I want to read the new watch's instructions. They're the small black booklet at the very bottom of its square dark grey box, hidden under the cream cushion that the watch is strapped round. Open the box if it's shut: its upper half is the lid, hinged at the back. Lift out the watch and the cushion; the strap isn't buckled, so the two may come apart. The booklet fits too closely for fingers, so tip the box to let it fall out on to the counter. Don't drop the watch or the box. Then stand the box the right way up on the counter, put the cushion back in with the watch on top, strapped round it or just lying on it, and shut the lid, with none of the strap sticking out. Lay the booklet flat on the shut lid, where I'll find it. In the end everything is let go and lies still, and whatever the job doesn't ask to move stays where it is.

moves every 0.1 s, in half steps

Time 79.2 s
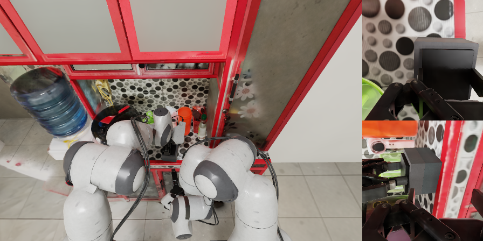C551 R487757361483531593506595469080e532621308 L480750394506600500490500401070e449616304

L506502498498502494515
L504502500500502496509
L502478500
L500454500
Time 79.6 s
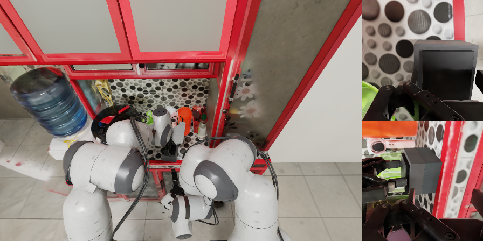C551 R487757361483531593506595469080e532621308 L480751395508600499489500401082e448615304

L491422489
L479396477
L462374460
L450362443
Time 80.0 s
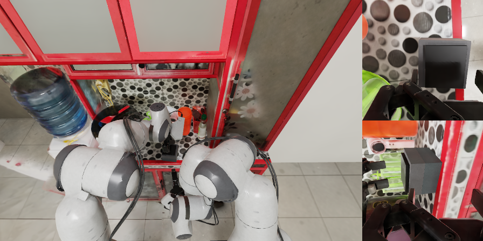C551 R487757361483531593506595469080e532621308 L479739395510600501489502401081e445611298

L440358434
L438358428496500504500
L452398439496500504500
L465438452496500506500
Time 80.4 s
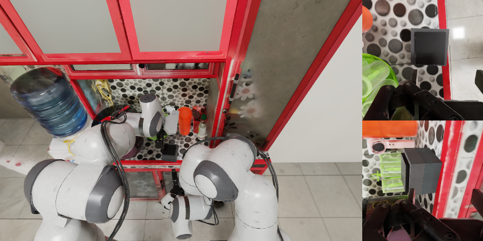C551 R487757361483531593506595469080e532621308 L473721390511599501490503401081e440605285

L476474462496502506500
L482494473494502508500
L483498479494502508500
L485496483496502506500
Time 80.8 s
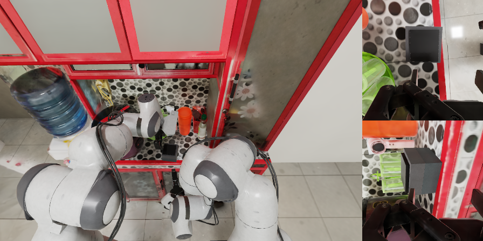C551 R487757361483531593506595469080e532621308 L472720387510599500489501401081e439604282

L489492487
L493490492
L496492494
L500494494
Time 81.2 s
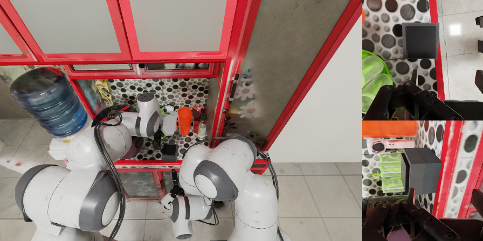C551 R487757361483531593506595469080e532621308 L470719386509600499488500401081e439604281

L502498496
hold
hold
hold
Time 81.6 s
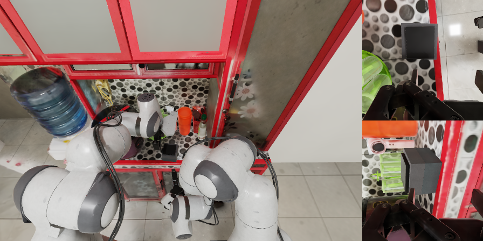C551 R487757361483531593506595469080e532621308 L471719385509600499488500401081e439603281

hold
hold
hold
hold
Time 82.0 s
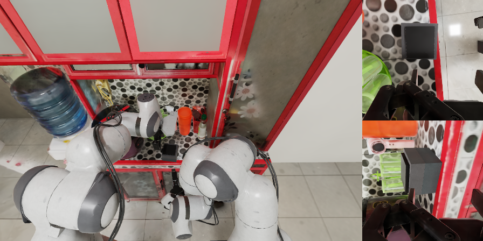C551 R487757361483531593506595469080e532621308 L471719385509600499489500401081e439603281

hold
hold
hold
hold
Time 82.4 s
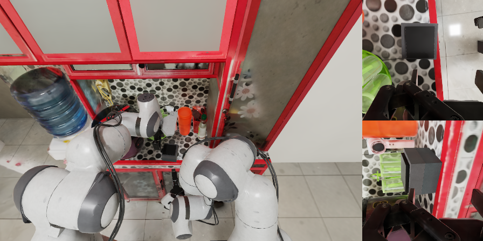C551 R487757361483531593506595469080e532621308 L471719385509600499489500401081e439603281

hold
hold
hold
hold
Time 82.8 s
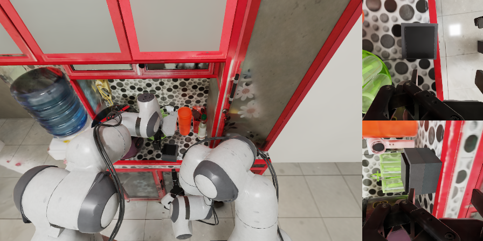C551 R487757361483531593506595469080e532621308 L471719385509600499489500401081e439603281

done
